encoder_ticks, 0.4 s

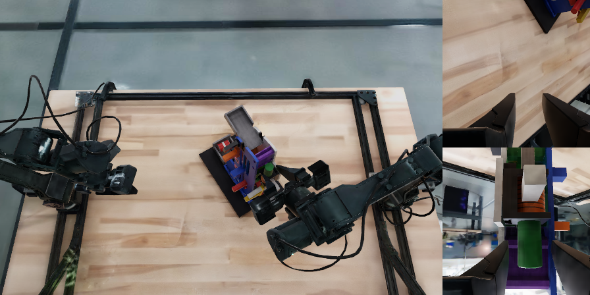R joints 27 99 88 -73 60 -100, -11 -99 265, 76 43 -49, -51 86 -3, 34. L joints -8 48 51 -57 1 -84, -35 237 221, -9 -59 -80, -21 -78 59, 21. Camera -310 11 1041, 43 1 -90, 0 -100 -1
2350,3175,3044,1222,2728,914,34,1954,2592,2630,1394,2054,1087,21

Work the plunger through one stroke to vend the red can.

2377,3122,3049,1139,2641,1015,36,1954,2592,2630,1394,2054,1087,21
